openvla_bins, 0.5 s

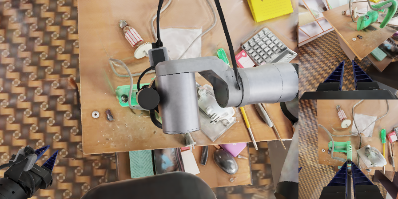R 31 -12 827, -9 -8 99, 98 -17 7, 14. L -278 145 919, 39 -55 74, 86 49 -9, 28. Camera 1012, 0 -17 -99

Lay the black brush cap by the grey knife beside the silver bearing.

74 128 129 131 120 79 0 91 147 116 130 129 135 71
